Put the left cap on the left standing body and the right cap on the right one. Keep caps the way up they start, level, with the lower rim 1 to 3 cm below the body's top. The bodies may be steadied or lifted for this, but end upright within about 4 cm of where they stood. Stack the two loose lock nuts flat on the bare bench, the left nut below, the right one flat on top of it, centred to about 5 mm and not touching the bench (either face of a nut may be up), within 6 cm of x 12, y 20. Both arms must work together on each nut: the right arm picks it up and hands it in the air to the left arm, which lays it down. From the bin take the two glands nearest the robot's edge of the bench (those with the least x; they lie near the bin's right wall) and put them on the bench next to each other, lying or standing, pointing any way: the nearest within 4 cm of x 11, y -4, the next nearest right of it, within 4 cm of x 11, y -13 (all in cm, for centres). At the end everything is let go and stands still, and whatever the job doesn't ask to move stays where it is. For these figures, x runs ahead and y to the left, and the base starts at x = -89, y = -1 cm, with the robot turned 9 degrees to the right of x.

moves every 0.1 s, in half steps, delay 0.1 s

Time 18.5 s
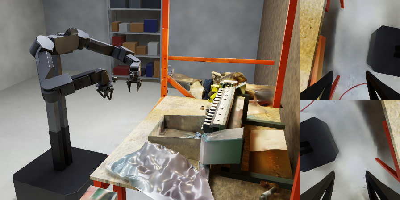C521 R432662681515597517573500432053e360625627 L470673745492588454402500518056e445610834

R502494482494502500500
R499498487
R499498492
R499498492
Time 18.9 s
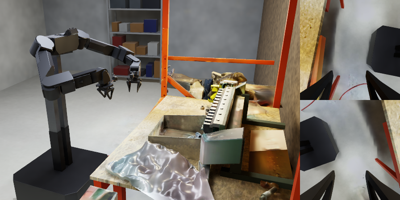C521 R433662680515598516574500433053e362621626 L470673745492588454402500518056e445610834

R500500494
R500500496
hold
hold
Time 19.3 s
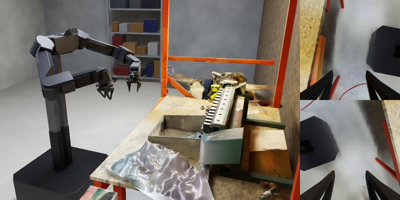C521 R433662680515598516574500432053e362621626 L470673745492588454402500518056e445610833

B505499501
B510497502
B514496503
B518494503
B520493504
B520493504
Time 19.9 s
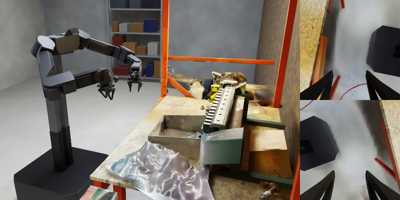C521 R435662678515598516574500432053e364621625 L473673744492588454402500518057e447610833

B520493504
B520493504
B520493504
B520493504
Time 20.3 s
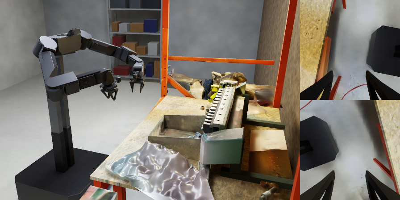C521 R440662676515598516574500433053e369621622 L477673742492588454401500517057e450610830

B520493504
B520492504
B520492504
B520492504
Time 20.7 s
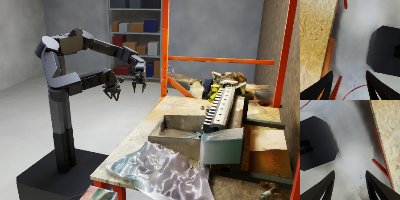C521 R444662674515598516575500434053e374621619 L480673740493588454401500516057e453610828

B520493504
B520493503
B520493503
B520493504
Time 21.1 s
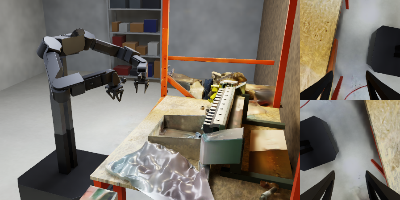C521 R449662672514598516575500434053e379621616 L484673738493588454401500515057e456610826

B520493504
B520493504
B520493504
B520492504
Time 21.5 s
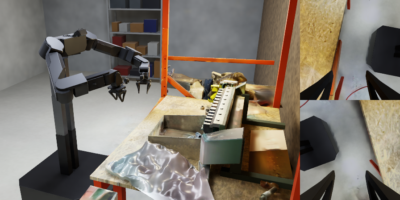C521 R453662670514598516576500435053e384621614 L488673736493588454401500515057e460610824

B519492504
B519492504
B519493504
B520493504
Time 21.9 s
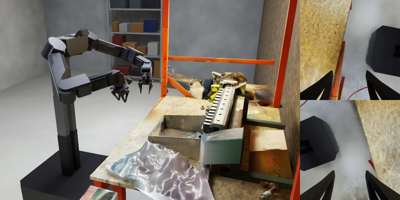C521 R458662667514598516576500435053e389621611 L492673734494588454401500514057e463610822

B520493504
B520493504
B520492504
B520492504
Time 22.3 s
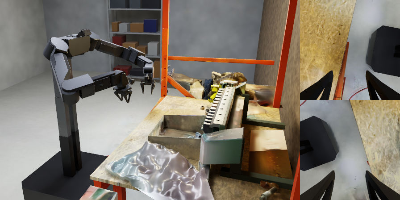C521 R462662665514598516577500436053e394621608 L496673733494588454401500513057e466610820

B520492504
B520493503
B520493503
B520493504
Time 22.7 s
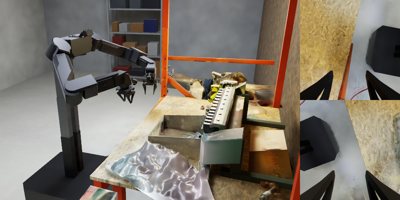C521 R467662663514598516577500437053e399621606 L500673731494588453401500512057e470610818

B520493504
B520493504
B520493504
B519492504
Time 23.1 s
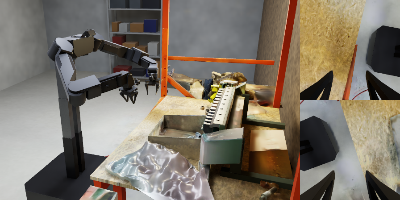C521 R471662661514598517578500437053e404621603 L504673729495588453401500511057e473610816

B519492504
B519492504
B520493504
B520493504
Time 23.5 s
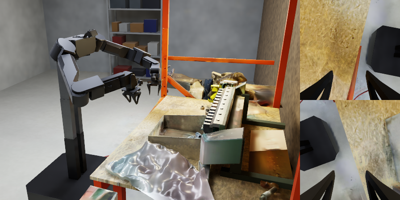C521 R476662659514598517578500438053e409621601 L508673727495588453401500511057e476610814

B520493504
B520493504
B520493504
B520493504
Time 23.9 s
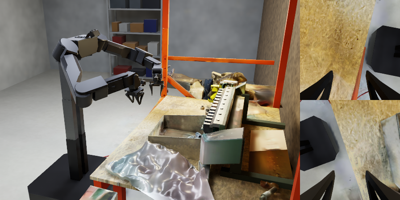C521 R481662657514598517579500438053e414621598 L512673726496588453400500510057e480610812

B520492504
B520492504
B520492504
B520492503
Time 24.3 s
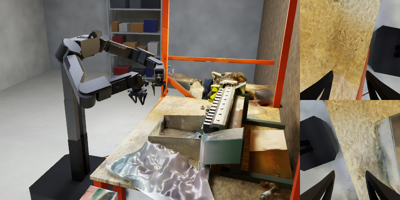C521 R485662655513598517579500439053e419621596 L517673724496588453400500509057e483610810

B519493503
B519493504
B519493504
B520493504
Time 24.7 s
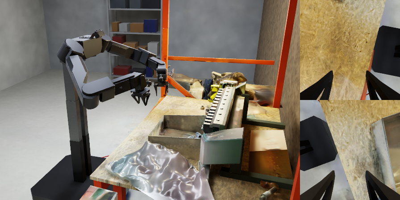C521 R490662653513598517580500440053e424621593 L521673722496588453400500508057e486610808

B520493504
B520492504
B520492504
B520492504
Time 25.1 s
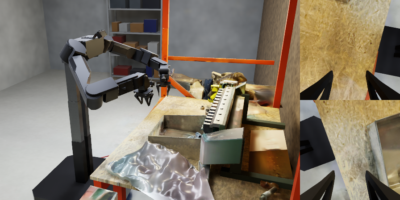C521 R494662652513598517580500440053e429621591 L525673721497588453400500508057e490610806

B520493504
B520493504
B520493504
B519493504
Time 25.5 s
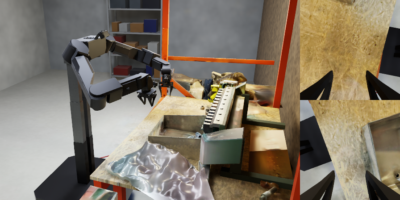C521 R499662650513598517581500441053e434621589 L529673719497588453400500507057e493610804

B519492504
B519492504
B520492504
B520493504
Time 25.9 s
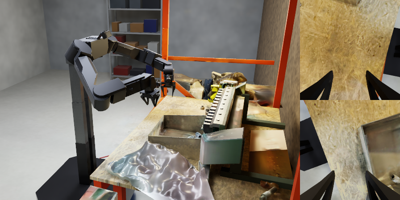C521 R504662648513598517581500442053e439621586 L533673718497588453400500506057e497610803

B520493504
B520493504
B520493504
B520492504
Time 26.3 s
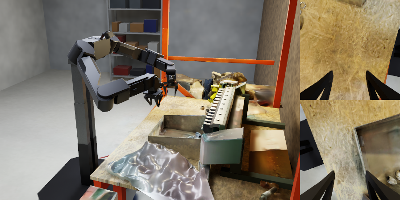C521 R508662646513598517582500442053e444621584 L537673716498588453400500505057e500610801

B520492504
B519492503
B519492504
B519493504
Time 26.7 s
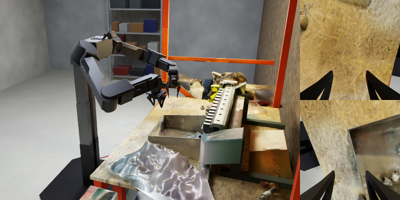C521 R513662645513598518582500443053e450621582 L541673715498588453400500504057e504610799

B519493504
B520493504
B520493504
B520492504
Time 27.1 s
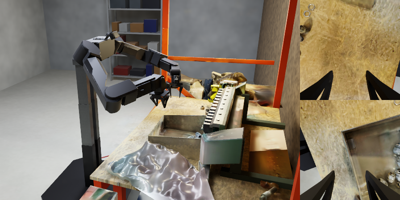C521 R518662643512598518582500443053e455621580 L545673713498588453400500504057e507610797

B520492504
B520492504
B520493504
B520493503
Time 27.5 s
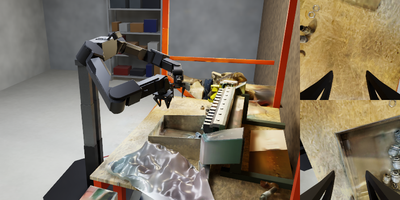C521 R522662641512598518583500444053e460621578 L549673712499588453400500503057e511610796

B520493504
B519493504
B519492504
B519492504
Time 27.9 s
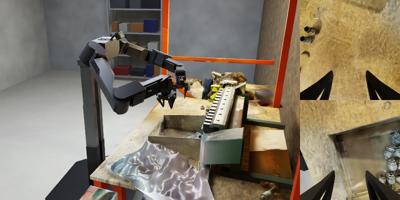C521 R527662640512598518583500445053e465621576 L554673710499588453400500502057e514610794

B519492504
B520492504
B520493504
B520493504
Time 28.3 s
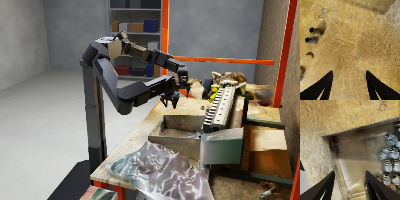C521 R532662638512598518584500445053e470621574 L558673709500588453400500501057e518610792

B520493504
B520493503
B520492504
B519492504
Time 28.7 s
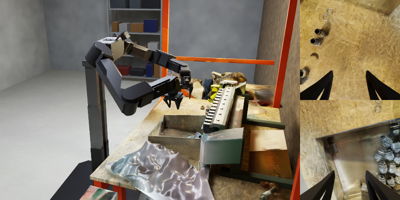C521 R537662637512598518584500446053e476621572 L562673708500588453400500501057e521610791

B519492504
B519492504
B519493504
B520493504
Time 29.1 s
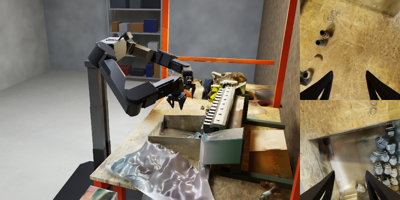C521 R541662635512598518585500447053e481621570 L566673706500588453400500500057e525610789

B520493504
B520492504
B520492504
B520492504
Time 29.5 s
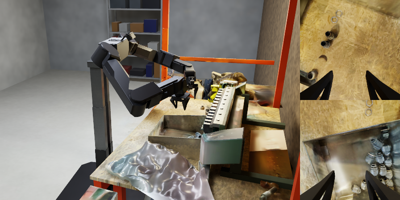C521 R546662634512598518585500447053e486621568 L570673705501588453400500499057e528610787

B520492503
B519493503
B519493504
B519493504
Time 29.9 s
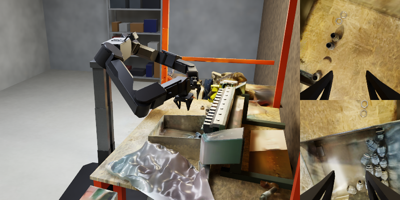C521 R551662632511598518585500448053e491621566 L575673704501588453400500498057e532610786

B519493504
B520492504
B520492504
B520492504
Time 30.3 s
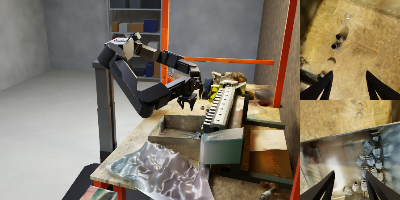C521 R556662631511598518586500449053e497621564 L579673703501588453400500497057e535610784

B520492504
B520493504
B515494503
B510496502
